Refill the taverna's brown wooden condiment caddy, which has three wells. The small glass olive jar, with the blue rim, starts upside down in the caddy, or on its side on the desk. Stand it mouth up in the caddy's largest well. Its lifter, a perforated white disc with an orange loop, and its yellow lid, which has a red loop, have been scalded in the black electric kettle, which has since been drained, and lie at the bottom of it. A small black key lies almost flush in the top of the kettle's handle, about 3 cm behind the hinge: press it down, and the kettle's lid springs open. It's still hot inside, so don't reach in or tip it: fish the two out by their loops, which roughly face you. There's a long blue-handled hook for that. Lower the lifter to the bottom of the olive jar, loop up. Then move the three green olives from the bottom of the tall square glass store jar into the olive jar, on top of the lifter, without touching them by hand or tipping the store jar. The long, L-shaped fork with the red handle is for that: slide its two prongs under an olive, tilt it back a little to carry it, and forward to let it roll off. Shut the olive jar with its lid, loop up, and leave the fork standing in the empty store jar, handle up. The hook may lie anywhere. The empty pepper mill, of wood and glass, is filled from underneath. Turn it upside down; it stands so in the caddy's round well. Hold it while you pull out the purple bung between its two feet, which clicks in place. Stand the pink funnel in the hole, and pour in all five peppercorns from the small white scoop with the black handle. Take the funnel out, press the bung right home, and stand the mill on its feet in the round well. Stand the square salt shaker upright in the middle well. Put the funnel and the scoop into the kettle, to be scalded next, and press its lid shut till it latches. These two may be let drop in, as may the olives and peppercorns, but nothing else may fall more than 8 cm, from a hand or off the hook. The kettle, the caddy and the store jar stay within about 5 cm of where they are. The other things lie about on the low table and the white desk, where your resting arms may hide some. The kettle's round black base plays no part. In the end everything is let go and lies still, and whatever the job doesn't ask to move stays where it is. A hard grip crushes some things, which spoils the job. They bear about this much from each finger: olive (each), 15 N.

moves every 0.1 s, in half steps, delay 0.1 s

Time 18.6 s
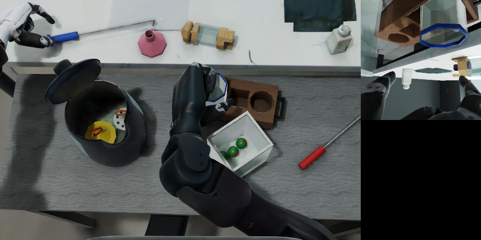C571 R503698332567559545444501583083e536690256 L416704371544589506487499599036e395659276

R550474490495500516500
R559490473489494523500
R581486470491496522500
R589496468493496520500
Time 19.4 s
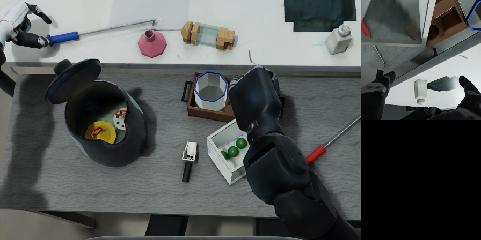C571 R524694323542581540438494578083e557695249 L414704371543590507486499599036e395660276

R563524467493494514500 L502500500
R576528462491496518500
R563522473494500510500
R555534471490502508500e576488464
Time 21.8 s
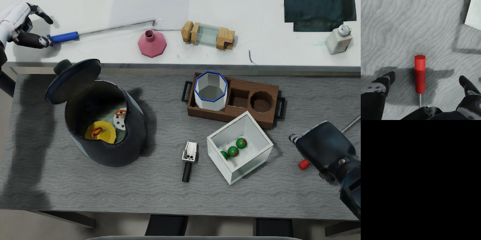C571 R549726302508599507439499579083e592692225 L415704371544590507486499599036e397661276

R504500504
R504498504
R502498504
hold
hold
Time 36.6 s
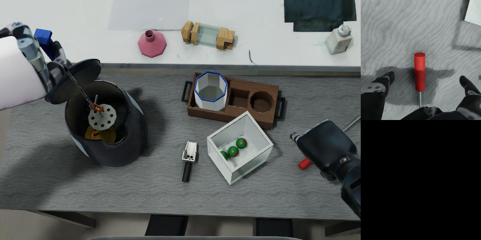C571 R549726303508599507440499580084e592692226 L450619319523542588597499475014e368610249

L557458527
L573480529
L555494519e528476543
L555496519e530472541
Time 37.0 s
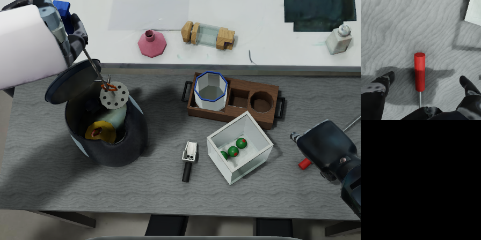C571 R549726303508599507440499580084e592692226 L459613323522540589597501476014e373605258

L561494525
L553492520
L557496519
L563496527e544474546
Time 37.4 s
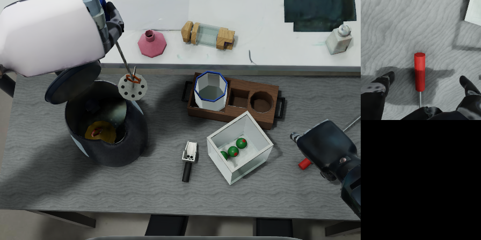C571 R549726303508599507440499580084e592692226 L468613327522540589597501475014e379601266

L553498522e538468534
L555500519
L561498527
L551498520
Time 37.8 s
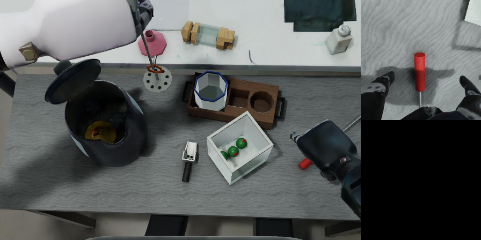C571 R549726303508599507440499580084e592692226 L478613332522540589597501476014e385598272

L553512518
L557522525e546494540
L545522520e539492530
L539538514
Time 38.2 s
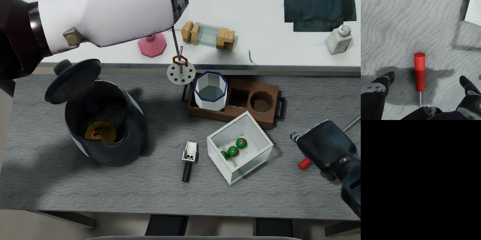C571 R549726303508599507440499580084e592692226 L488616336522540589597500475014e393597280

L539546516
L533540512
L528556509
L527562513
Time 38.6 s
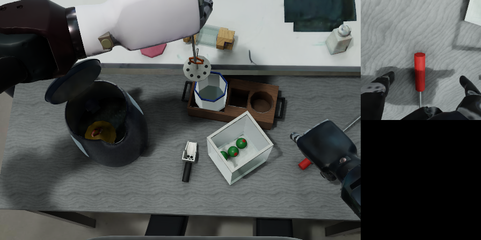C571 R549726303508599507440499580084e592692226 L493622338523540589597501475014e398599284

L520550509
L518554505
L516550509
L512538505
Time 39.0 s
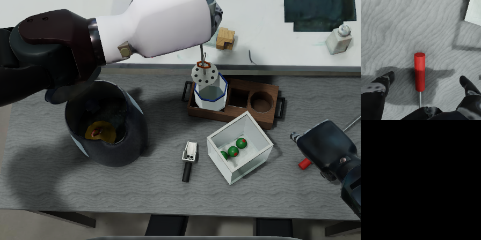C571 R549726303508599507440499580084e592692226 L497631340523539589597501475014e401605288

L506540502
L504536504
L506536502
L504528502
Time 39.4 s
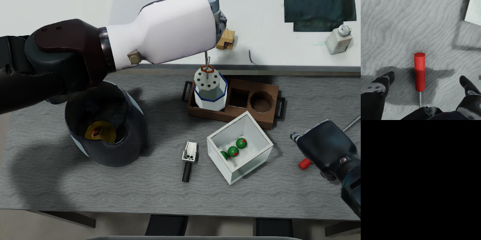C571 R549726303508599507440499580084e592692226 L498637340523539589597501475014e402609290

L504522502
L502518502
L502520502
L502520502
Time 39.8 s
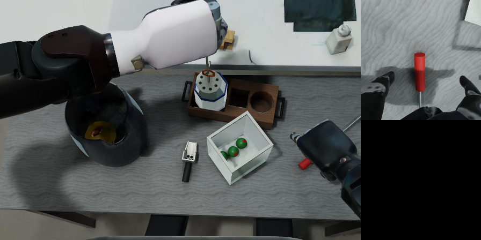C571 R549726303508599507440499580084e592692226 L498641340523540589597501475014e402611290

L504520500
L504518500
L502516500
L502510502e500518502
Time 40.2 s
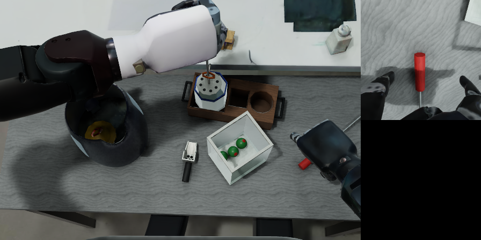C571 R549726303508599507440499580084e592692226 L498644340523540589597501475014e402613291

L502504502e500516502
hold
hold
L502502500
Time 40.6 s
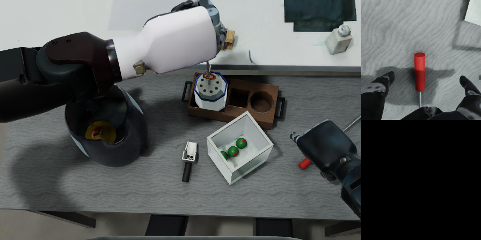C571 R549726303508599507440499580084e592692226 L498645340523540589597500475014e402615291

hold
hold
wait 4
L502508502
L502514504
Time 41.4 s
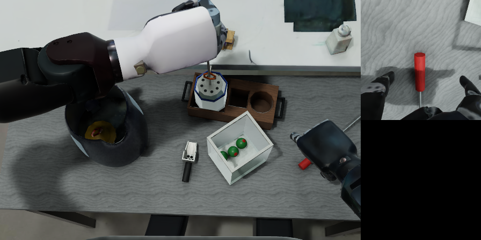C571 R549726303508599507440499580084e592692226 L498645341522540589597500476014e402615291

L500522502
L500526500
L500534500
L500540500
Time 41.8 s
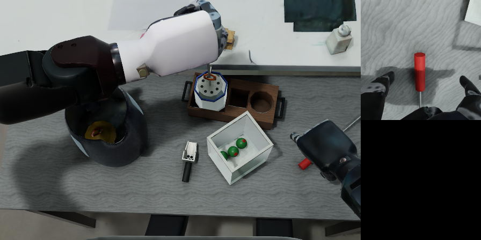C571 R549726303508599507440499580084e592692226 L499648341522539589597501476014e403618291

L500550500
L500552500
L502554498e500552498
L500550500e500552498
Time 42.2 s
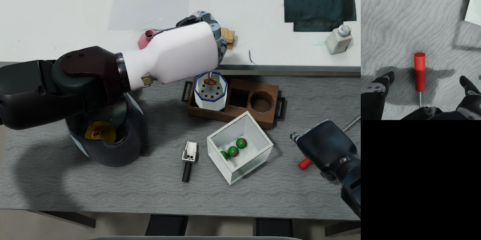C571 R549726303508599507440499580084e592692226 L499656342522539590597501476014e403623292

L500536498
L500530498
L502524498
L502524498
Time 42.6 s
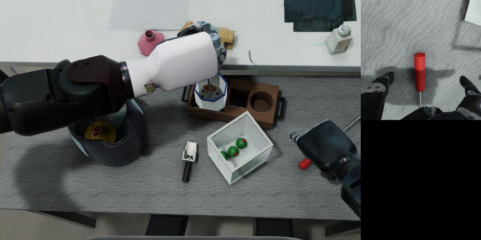C571 R549726303508599507440499580084e592692226 L498663342522540589597501476014e403630291

L500518498
L500516498e498526496
L502516500e498528494
L502518498
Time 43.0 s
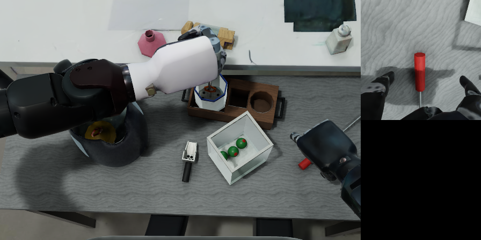C571 R549726303508599507440499580084e592692226 L498666342522539590597501476014e403633291

L502518498
L500510498
L500506498
hold
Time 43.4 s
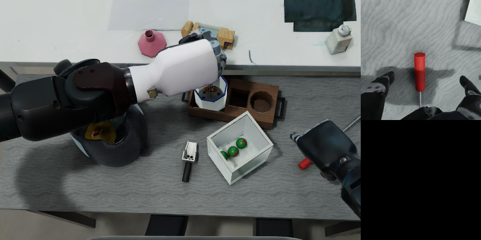C571 R549726303508599507440499580084e592692226 L498669342522540589597500476014e404636291

hold
L499504488
L497506480
L493508474
L491506476
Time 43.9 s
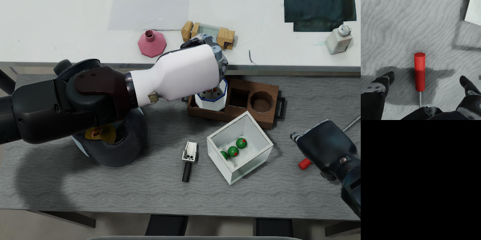C571 R549726303508599507440499580084e592692226 L499669340523540589597500475014e403637291

L489502482
L491494486e486508491
L494482492e488502493
L494474498
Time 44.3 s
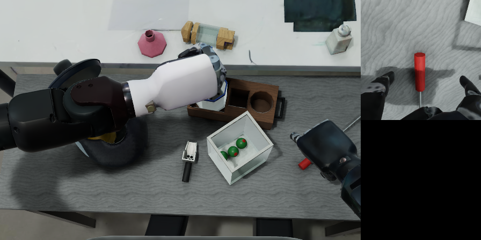C571 R549726303508599507440499580084e592692226 L498669336523540589597500475014e401637289

L496460502
L494450502
L498434502
L498430504
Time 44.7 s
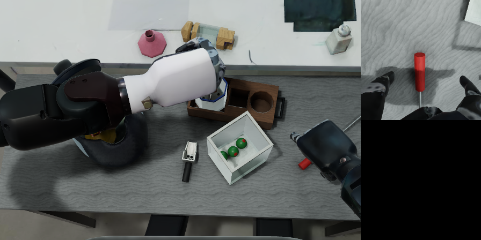C571 R549726303508599507440499580084e592692226 L498663335523541588597500476014e400634289

L498452504
L498474502
L496494500
L496500500
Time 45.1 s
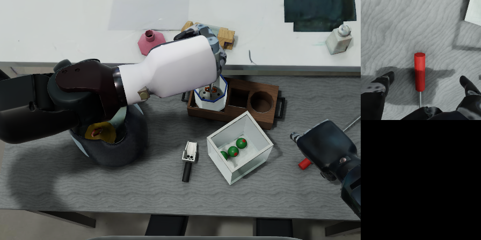C571 R549726303508599507440499580084e592692226 L498655336523539589597499475014e400630289

L496500502
L496500502
hold
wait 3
R500500498498500500460 L488472495500496500491
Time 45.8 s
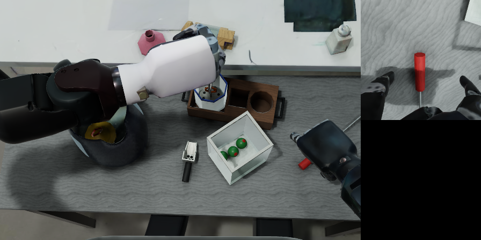C571 R549726303508599507440499580084e592692226 L498655336523539589597500475014e399629289

R500500500498500500460 L477446489500490500491
R500500500500500500472 L482446491502494498491
R500500500500500500493 L473450485504490498491
L455456476502482498491
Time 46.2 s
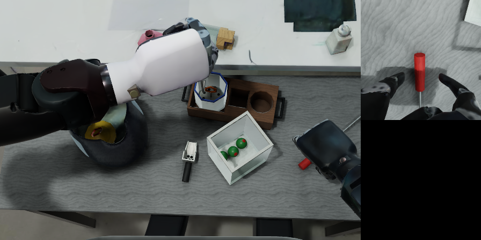C571 R549726303508599507440499580043e592691226 L494649335519540590598499480014e397625288

L447452470502478498491
L447446470502482496491
L447446472500486496491
L445446475500486496491
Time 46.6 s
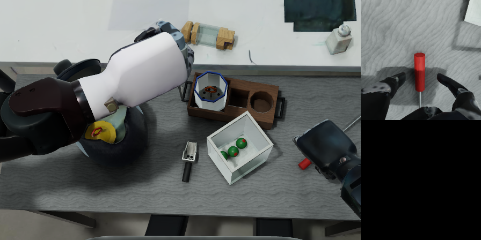C571 R549726303508599507440499580039e592691226 L483641329505542591600500494014e390619282

L443446477500488498491e458474456
L441448477498490498491e456474450
L439452479498490498491
L433462481500486504491
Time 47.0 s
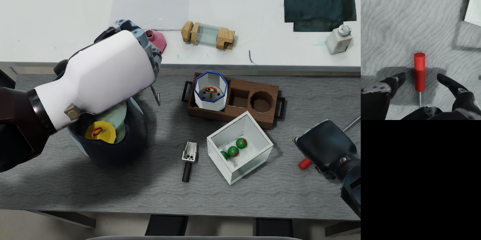C571 R549726303508599507440499580039e592691226 L474634325499545589600498501014e383614275

L433468481502486508491
L441476483502488510491
L455480488502490508491
L466486492502492506491
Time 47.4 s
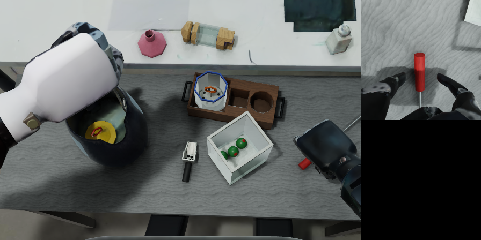C571 R549726303508599507440499580039e592691226 L460628321488545588599504511014e375608264

L472490491502494506491
L474494493502494506491
L478494495502496506491
L482496495502496504491
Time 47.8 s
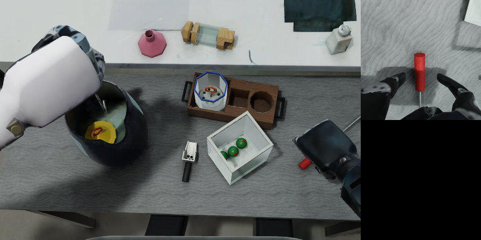C571 R549726303508599507440499580039e592691226 L455627320483544588598508516014e373606259

L486496495502496504491
L486498497
L486498497500496504491
L488498497
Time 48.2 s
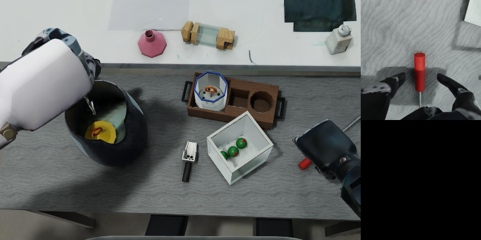C571 R549726303508599507440499580039e592691226 L451627319479543588598510518014e372605257

L496498498
hold
hold
hold
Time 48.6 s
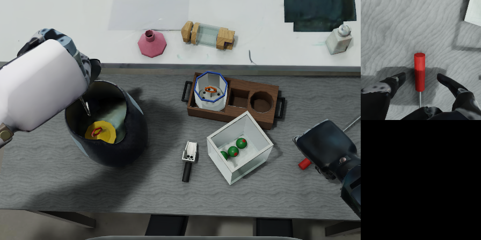C571 R549726303508599507440499580039e592691226 L450627319477543587597511520014e372604256

R502512500
R502522500
R502526500
R500518498
R498514498
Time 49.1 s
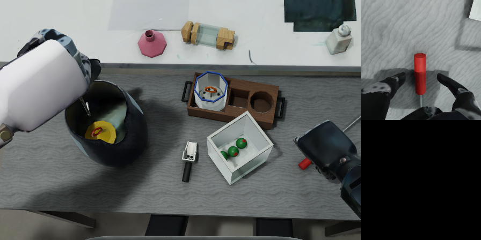C571 R550729303509599507440500580039e592692225 L450627319477543588597511520014e372604256

R498514498
R498518498
R496520496
R496518498
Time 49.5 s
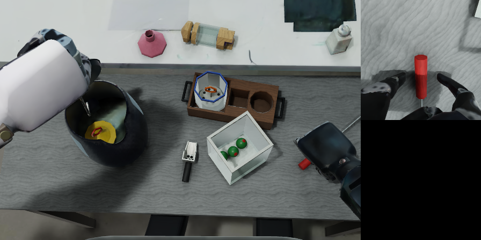C571 R551731303509599507440500580039e592692225 L450627319477543588597511519014e372604256

R496512498e504498500
R496506498e506496502
R498506498
R498506498
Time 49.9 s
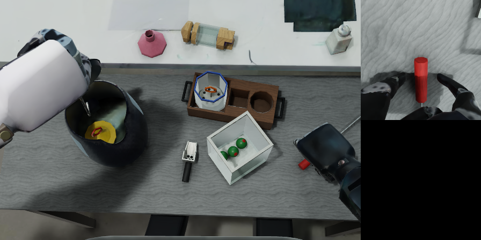C571 R551733303509599507440499580039e592692225 L450627319477543588597511519014e372604256

R496506498
R498506498
R498506498
R496506498
R498506498
R496506498498500502463
R496506498498500502463
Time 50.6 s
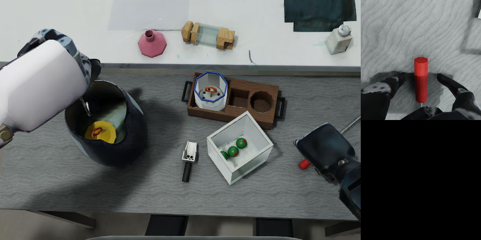C571 R550733303509599507440500580026e593691225 L450627319477543588597511519014e372604256

R498502500500500500491
R498500498500500500491
R498500498500500500491
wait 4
R498462500
R498426500
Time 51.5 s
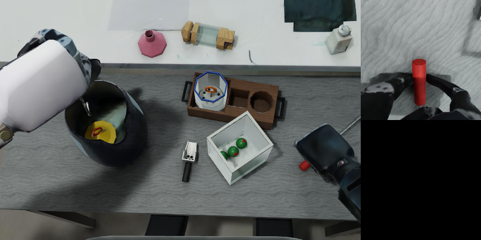C571 R550733302509599506440501580014e593691225 L450627319478543588597511519014e372604256

R498398492490496510491
R501386488485494517491
R509394486481492515491
R509404482479490517491
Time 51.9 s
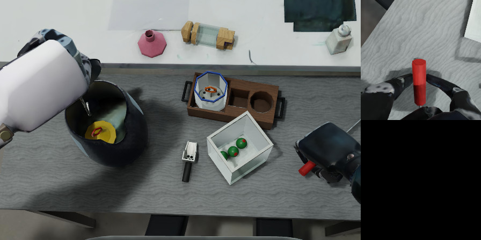C571 R547718297498600492437505578014e597687230 L450627319478543588597511519014e372604256

R509408484477490517491e562430549
R511408487477492517491e564420551
R518404497479492515491
R514400503479492517491
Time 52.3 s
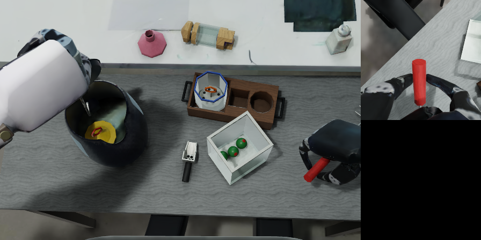C571 R546702291483594471430509571014e606677238 L450627319478543588597511519014e372604256

R507392514477494521491e535422556
R503390520477496521491e535416558
R507384532479500519491
R504378536479500521491
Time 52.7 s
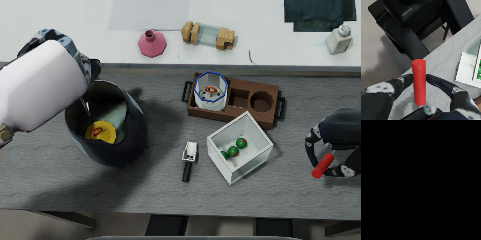C571 R544685289471583453425510565014e611667247 L450627319478543588597511519014e372604256

R496376540479500525491
R490372545481500527491e505422560
R484376543481502529491e503420554
R486382545481504525491
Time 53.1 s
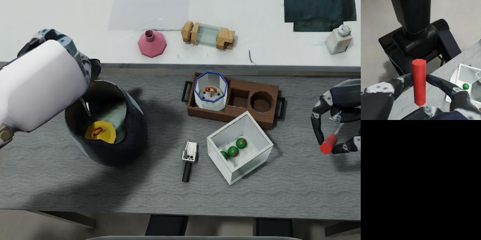C571 R542660294457563436421508561014e610655258 L450627319478543588597511519014e372604256

R476392537479508527491
R463402530479510529490e488462535
R447428519479512529490e493476520
R443452515481518525490
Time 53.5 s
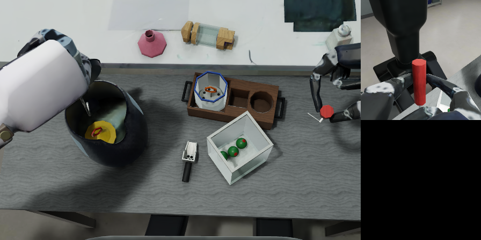C571 R536641300442541430424502565014e609648265 L450627319478543588597511519014e372604256

R436480503483522521490
R432504491485522517490e519486483
R457510488490514508490
R463512486492512506490
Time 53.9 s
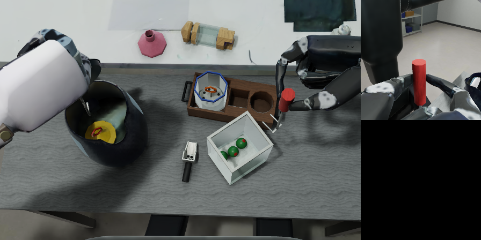C571 R523638302427522436434500575014e610646265 L450627319478543588597511519014e372604256

R459510490492516510490
R459514484492514510490
R467514484492510508490e504504494
R477518487494506506490e506494496
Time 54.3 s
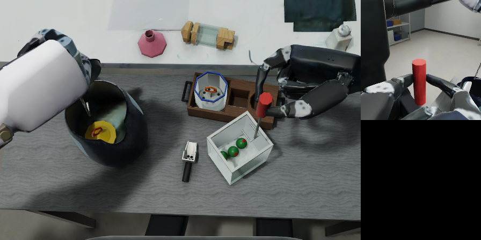C571 R517639301419515443442500582014e610648263 L450627319478543588597511519014e372604256

R488518491
R494512496500502502490
R494510496
R494512496500502502490e510480500
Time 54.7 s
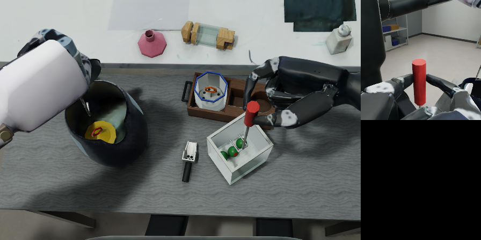C571 R513642300417511445444502583014e610648263 L450627319478543588597511519014e372604256

R494512494500502502490e512472501
R496510494500502500490
R500498500
R500494498e506480502
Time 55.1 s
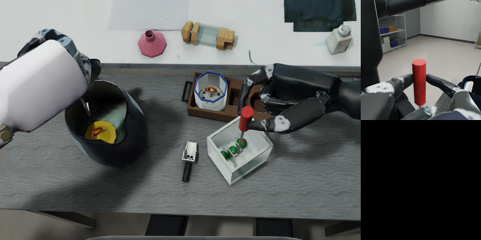C571 R512646299416509446446503584014e611646263 L450627319478543588597511519014e372604256

R500494498e506480502
R502494500
R502490502
R502490500
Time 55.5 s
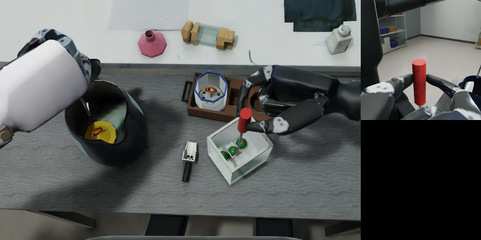C571 R511647299416509446446503584014e611644263 L450627319478543588597511519014e372604256

R502494500
R502496500
hold
hold
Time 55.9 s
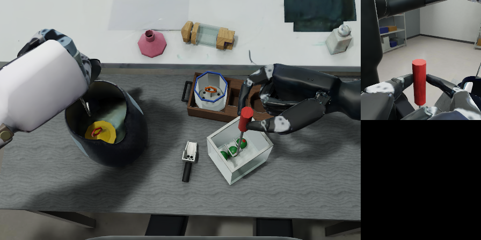C571 R512646299416509446446502584014e612644263 L450627319478543588597511519014e372604256

hold
R496516494
R492532490498498498490
R491550488
R492562490496498496490e494516498
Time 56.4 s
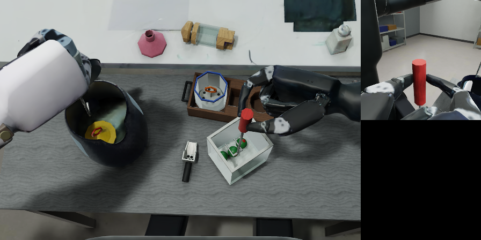C571 R511648299416510446446501584014e612645263 L450627319478543588597511519014e372604256

R494576494e492524496
R498584502
R500560504
R498560498
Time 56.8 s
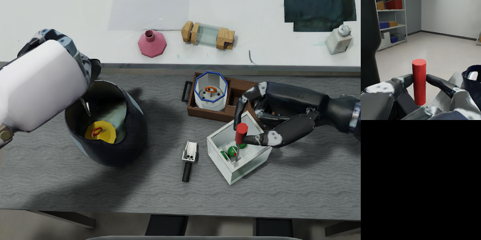C571 R511660298417511445445502584014e610649262 L450627319478543588597511519014e372604256

R498560498
R498560500
R498544498
R498536500
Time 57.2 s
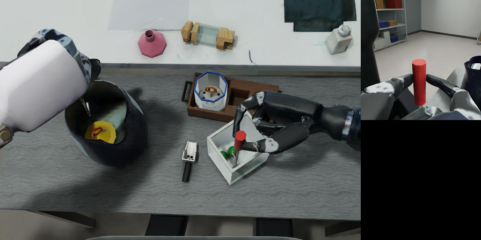C571 R511669297417511445445502584014e609654261 L450627319478543588597511519014e372604256

R500534500
R500534500
R500530498
R498528500
